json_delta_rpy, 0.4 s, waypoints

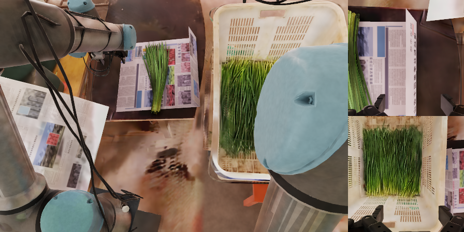R 678 -58 424, 8 -1 -100, -16 99 -2, 87. L 586 479 135, 0 -1 -100, -24 97 -1, 87. Camera 51 -7 962, 37 19 -91, 23 -97 -11

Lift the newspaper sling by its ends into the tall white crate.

{"right": {"position": {"x": 2.4, "y": 168.4, "z": -137.4}, "rotation": {"roll": -6.8, "pitch": 2.7, "yaw": 3.2}}, "left": {"position": {"x": 0.2, "y": 0.1, "z": 0.1}}}
